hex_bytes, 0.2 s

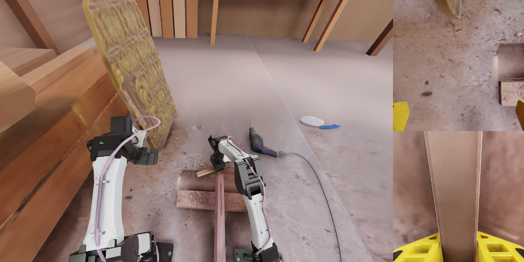R 136 829 477, 3 100 -3, 36 -4 -93, 24. L -218 525 350, 1 89 46, 100 1 -4, 94. Camera 842, 1 72 69, 100 -1 0

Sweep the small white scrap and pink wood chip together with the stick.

8138077FC7FE7FB7E5DE7800800800800800800000
